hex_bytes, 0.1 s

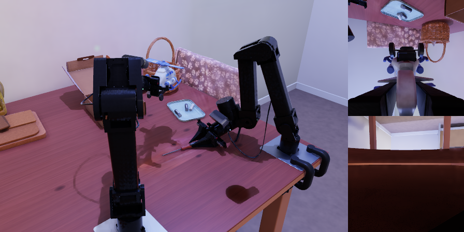R 68 622 888, -86 28 -44, 45 0 -89, 17. L -65 407 939, 41 24 88, -91 1 42, 24. Camera 633, 0 50 87, 100 0 0

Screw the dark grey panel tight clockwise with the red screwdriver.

7FB80D8027F27FA7FB8B9800800800800800800FFF
